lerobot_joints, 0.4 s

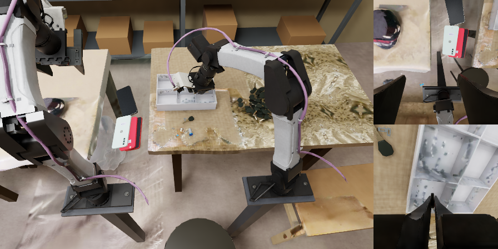R joints 33 114 92 -50 -10 -74, 373 -63 78, 14 31 -94, 93 28 23, 5. L joints 11 86 111 -87 4 9, 278 349 304, 47 2 -88, 2 -100 -1, 87. Camera -240 40 777, 55 -4 -83, -6 -100 1
{"right_j1.pos": 32.7, "right_j2.pos": 114.3, "right_j3.pos": 92.0, "right_j4.pos": -50.5, "right_j5.pos": -10.3, "right_j6.pos": -74.3, "right_grip.pos": 6, "left_j1.pos": 11.2, "left_j2.pos": 86.0, "left_j3.pos": 110.5, "left_j4.pos": -86.7, "left_j5.pos": 4.3, "left_j6.pos": 9.3, "left_grip.pos": 100}

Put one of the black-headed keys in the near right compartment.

{"right_j1.pos": 28.8, "right_j2.pos": 112.5, "right_j3.pos": 86.5, "right_j4.pos": -43.3, "right_j5.pos": -10.8, "right_j6.pos": -79.5, "right_grip.pos": 0, "left_j1.pos": 11.2, "left_j2.pos": 86.0, "left_j3.pos": 110.5, "left_j4.pos": -86.7, "left_j5.pos": 4.3, "left_j6.pos": 9.3, "left_grip.pos": 100}
